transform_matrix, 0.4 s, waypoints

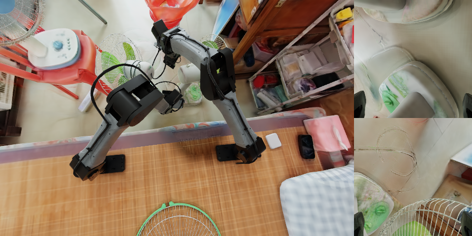R 544 -74 309, 46 -29 -84, 62 -57 54, 91. L 346 0 143, 53 -3 -85, -84 12 -53, 92. Camera 61 0 901, 20 -7 -98, -9 -99 5
right matrix: 0.634 0.621 0.461 0.544 0.768 -0.571 -0.289 -0.074 0.084 0.537 -0.839 0.309; gripper: 0.091
left matrix: -0.121 -0.840 0.528 0.346 -0.992 0.125 -0.028 0.000 -0.042 -0.527 -0.849 0.143; gripper: 0.092

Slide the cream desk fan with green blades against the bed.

right matrix: 0.676 0.565 0.473 0.540 0.717 -0.654 -0.243 -0.098 0.172 0.503 -0.847 0.386; gripper: 0.092
left matrix: -0.027 -0.802 0.597 0.351 -0.989 -0.067 -0.135 -0.022 0.148 -0.594 -0.791 0.143
